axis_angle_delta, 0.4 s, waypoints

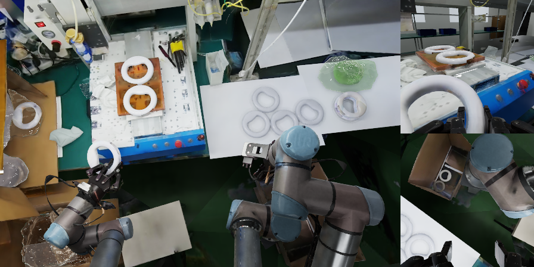R 211 -312 372, 0 0 -100, -24 97 0, 61. L 500 138 224, 52 -76 -39, -83 -56 0, 27. Camera 197 -60 1220, 24 -14 -96, -49 -87 0

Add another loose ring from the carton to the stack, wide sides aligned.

right position: 0.0 0.0 0.0; rotation: 0.59 0.27 -0.76 0.1; gripper: 6.0
left position: -6.3 -19.6 2.7; rotation: 0.37 0.14 -0.92 24.3; gripper: 0.0
